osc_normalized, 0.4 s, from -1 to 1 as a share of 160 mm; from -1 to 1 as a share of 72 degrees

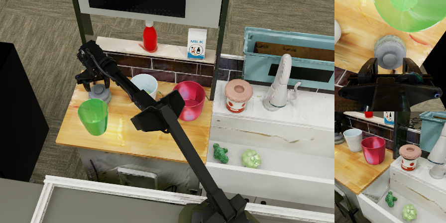R 334 369 209, 12 5 -99, -39 92 0, 40. Camera -338 68 1091, 57 9 -82, 16 -99 0

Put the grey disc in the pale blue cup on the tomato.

[-0.008, 0.010, -0.065, 0.000, 0.000, 0.000, -0.56]
